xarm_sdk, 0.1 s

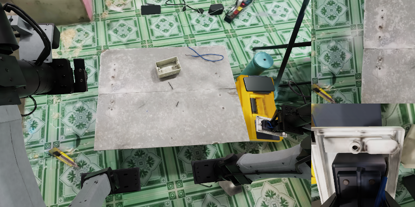R 140 -450 20, -10 3 -99, -95 30 10, 36. L 277 249 298, 46 0 -89, -2 -100 -1, 98. Camera 79 64 668, 29 -7 -95, -10 -99 4
right.set_servo_cartesian([140.4, -450.4, 19.9, 174.2, 0.2, -107.7])
right.set_gripper_position(313)
left.set_servo_cartesian([276.7, 249.5, 297.6, -179.2, -27.7, -1.3])
left.set_gripper_position(850)

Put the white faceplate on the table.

right.set_servo_cartesian([157.5, -416.0, 72.0, 177.4, -1.6, -98.7])
right.set_gripper_position(0)
left.set_servo_cartesian([276.7, 249.5, 297.7, -179.2, -27.7, -1.3])
